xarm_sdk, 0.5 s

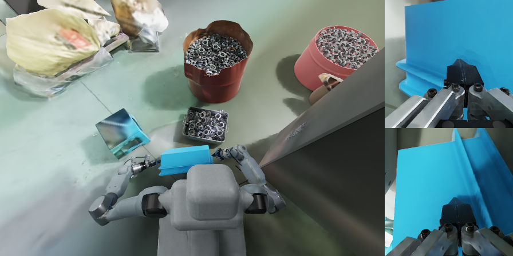R 342 -108 182, 13 54 -83, -94 -20 -28, 0. L 311 293 181, 37 -82 -45, -31 -56 77, 0. Camera -2 55 1550, 40 0 -92, -2 -100 0
right.set_servo_cartesian([341.9, -108.1, 181.6, -161.4, 28.7, -68.5])
right.set_gripper_position(0)
left.set_servo_cartesian([311.4, 293.1, 180.9, 120.0, -27.1, 9.3])
left.set_gripper_position(0)

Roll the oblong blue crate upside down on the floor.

right.set_servo_cartesian([338.3, -88.8, 191.4, -160.0, 30.8, -66.9])
left.set_servo_cartesian([311.1, 275.9, 192.5, 117.1, -27.4, 9.6])
